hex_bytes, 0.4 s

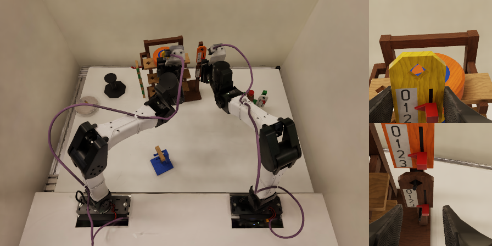R 102 700 683, -20 17 96, 98 0 21, 32. L -57 586 614, -17 -16 97, 98 6 18, 40. Camera 964, 1 86 50, 100 -1 0

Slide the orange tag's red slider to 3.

80A7FD8037FB80A7ED9D7800800800800800800895
